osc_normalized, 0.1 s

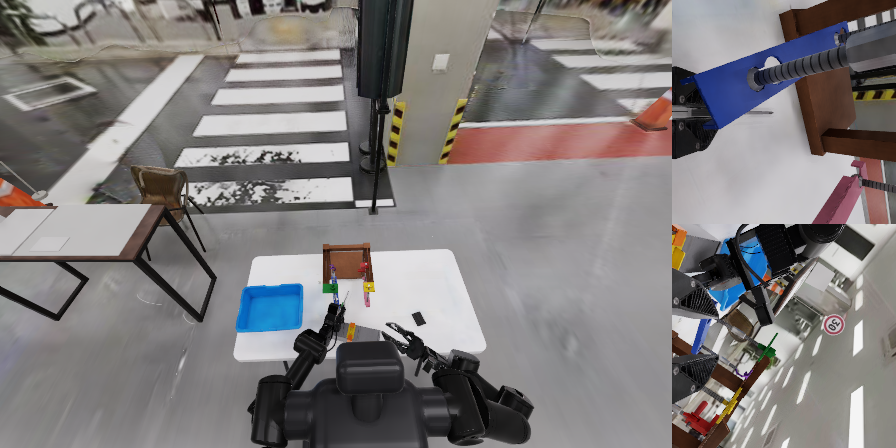R 325 -138 206, 54 83 13, 64 -51 57, 33. L 500 48 34, 77 -32 -55, -38 -92 0, 7. Camera -84 47 1376, 65 1 -76, -2 -100 -3

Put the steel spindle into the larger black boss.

[0.000, 0.000, 0.000, 0.000, 0.000, 0.000, 0.35, -0.051, -0.012, 0.043, 0.000, 0.000, 0.000, 1.00]
